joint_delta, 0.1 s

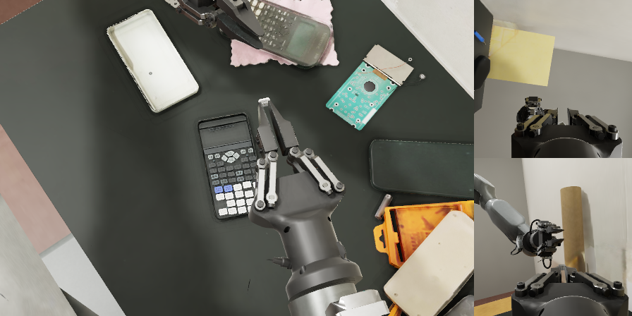R joints -27 11 -51 123 58 26 -17, 335 -11 328, 34 94 -4, 93 -34 -9, 10. L joints -28 -29 102 -101 -140 37 56, 358 42 375, 4 -99 15, 15 16 98, 17. Camera 143 -227 949, 21 29 -94, 81 -58 0

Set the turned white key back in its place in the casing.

R504490497516485449518495 L494503507502504503503499
